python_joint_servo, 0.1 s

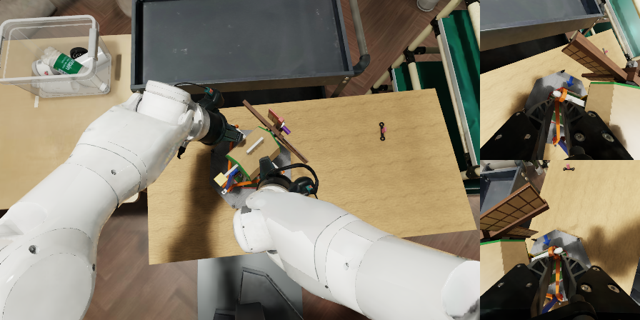R joints 47 -92 -58 -113 -96 -39 -7, 422 -68 193, 45 -19 -87, -87 -31 -38, 7. L joints -27 -81 69 -70 -152 35 -22, 539 36 191, 13 -47 -87, -44 -82 38, 7. Camera 308 22 861, 24 -1 -97, -4 -100 0
right.servo_j([0.824, -1.606, -1.006, -1.977, -1.682, -0.678, -0.129])
right.gripper.move(0.007)
left.servo_j([-0.479, -1.417, 1.204, -1.224, -2.646, 0.603, -0.393])
left.gripper.move(0.007)

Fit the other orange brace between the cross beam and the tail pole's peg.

right.servo_j([0.828, -1.612, -1.012, -1.975, -1.677, -0.668, -0.129])
right.gripper.move(0.000)
left.servo_j([-0.478, -1.417, 1.204, -1.223, -2.645, 0.604, -0.394])
left.gripper.move(0.000)
